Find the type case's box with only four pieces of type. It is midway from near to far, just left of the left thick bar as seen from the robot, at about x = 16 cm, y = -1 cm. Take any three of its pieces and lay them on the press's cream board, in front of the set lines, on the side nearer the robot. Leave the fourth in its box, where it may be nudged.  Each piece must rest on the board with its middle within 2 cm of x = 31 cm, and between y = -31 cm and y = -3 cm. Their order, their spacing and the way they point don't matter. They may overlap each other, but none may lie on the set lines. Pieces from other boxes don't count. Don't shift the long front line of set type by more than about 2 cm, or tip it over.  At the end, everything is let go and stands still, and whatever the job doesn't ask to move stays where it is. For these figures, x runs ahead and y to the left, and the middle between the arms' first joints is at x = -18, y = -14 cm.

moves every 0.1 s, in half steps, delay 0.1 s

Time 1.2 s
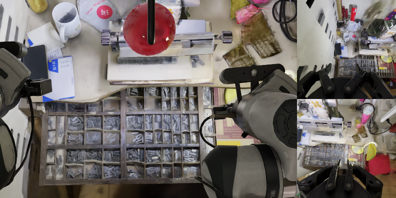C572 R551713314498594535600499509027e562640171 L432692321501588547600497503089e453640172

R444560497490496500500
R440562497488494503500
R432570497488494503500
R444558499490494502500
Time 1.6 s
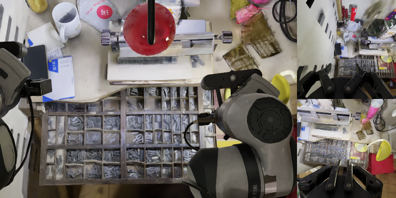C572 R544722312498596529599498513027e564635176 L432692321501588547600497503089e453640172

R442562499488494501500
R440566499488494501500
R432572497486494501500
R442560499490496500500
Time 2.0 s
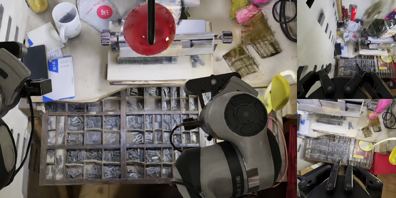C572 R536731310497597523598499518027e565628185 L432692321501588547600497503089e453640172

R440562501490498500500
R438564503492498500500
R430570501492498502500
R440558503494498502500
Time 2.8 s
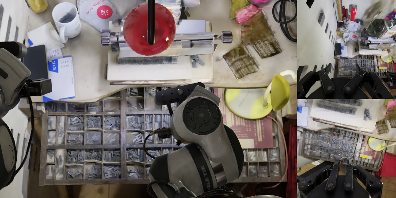C572 R521749308498599517597499522027e560617209 L432692321501588547600497503089e453640172

R436562505496500502500
R432566507496498502500
R426572507498496502500
R438562507
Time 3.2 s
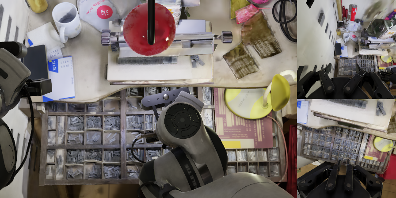C572 R513758308497599516597499524027e554614222 L432692321501588547600497503089e453640172

R442566509498494500500
R443568513498494498500
R437574515498492498500
R445562512
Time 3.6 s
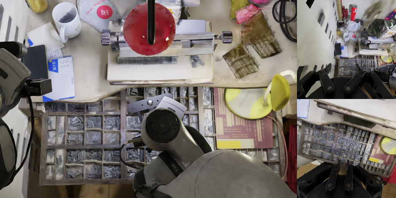C572 R506767307499599515596497528027e547614237 L432692321501588547600497503089e453640172

R439566513496496504500
R435570515496496504500
R429576515496494504500
R441566515496496504500
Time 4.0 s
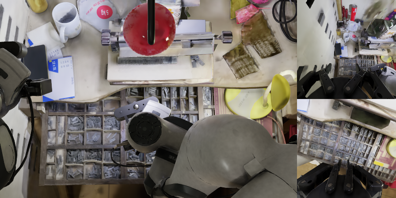C572 R498776307500599515594495533027e544617254 L432692321501588547600497503089e453640172

R437570513494496504500
R433572513496494502500
R429576513498492500500
R443562513
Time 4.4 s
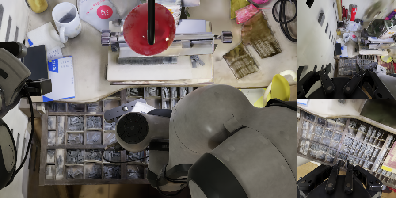C572 R490785308499599512593496536027e539624268 L432692321501588547600497503089e453640172

R443566515498494500500
R445568518
R447564520500496500500
R449562518
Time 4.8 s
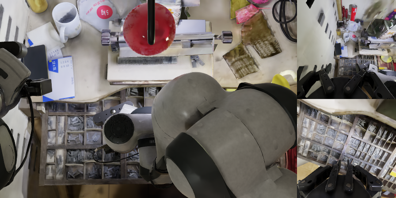C572 R482794308499599511592497540027e532632277 L432692321501588547600497503089e453640172

R455554516502496500500
R463546516
R473532515
R479524515
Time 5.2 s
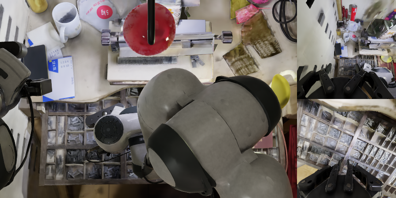C572 R476802309499599510591497541027e526638282 L432692321501588547600497503089e453640172

R481520515
R483516513
R484514511
R484514511
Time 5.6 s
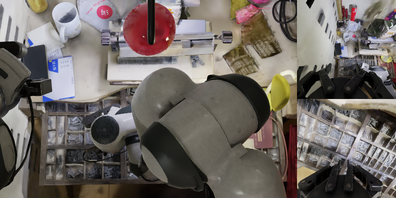C572 R474805310499599510591497542027e523642284 L432692321501588547600497503089e453640172

R484514511
R486512511
R488510511
R490508508
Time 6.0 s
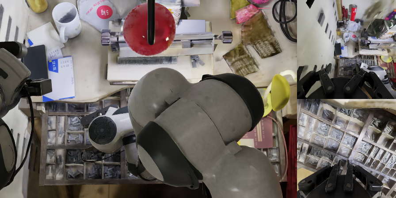C572 R472807310499599510591497542027e522643285 L432692321501588547600497503089e453640172

R492504508
R494502508
R496500508
R496500508
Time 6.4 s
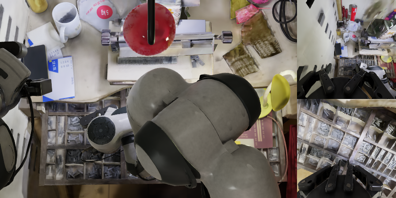C572 R471808310499599510591497542027e521644285 L432692321501588547600497503089e453640172

R498498508
R496498506
R496498504
hold
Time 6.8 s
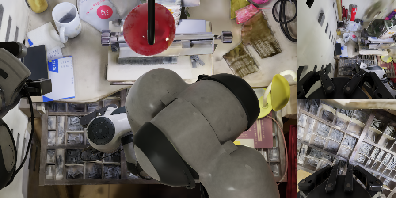C572 R471808311499599511591496541027e520644285 L432692321501588547600497503089e453640172

hold
hold
hold
hold
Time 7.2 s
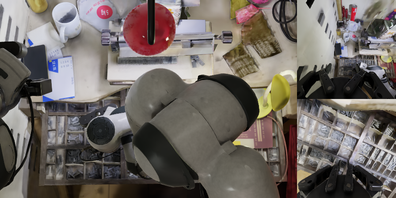C572 R471808311499599512591496541027e520644285 L432692321501588547600497503089e453640172

R496502508498508500473
R491504516498516502473
R485506523498532504476
R483508527498544504485
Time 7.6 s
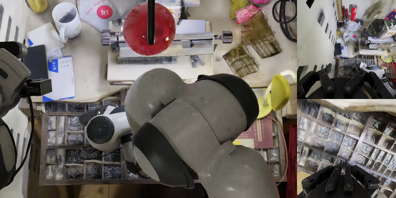C572 R470808312498599512593497538010e520645285 L432692321501588547600497503089e453640172

R483510527496552504494
R483512527496554504500
R483514527498548504500
R483514527498542502500
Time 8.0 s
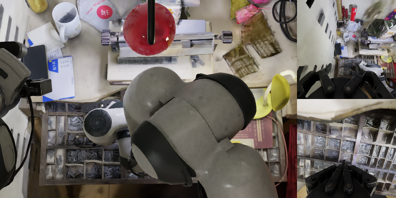C572 R467808317498599512599501515000e519646286 L432692321501588547600497503089e453640172

R487522519498528500500
R491526512498516498500
R496532506498510498500
R500536504498506498500
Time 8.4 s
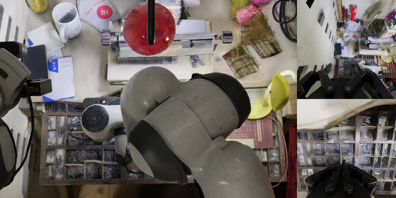C572 R465810320498599512600502502000e518649287 L432692321501588547600497503089e453640172

R500536502
R498534502
R496530502
R496522502
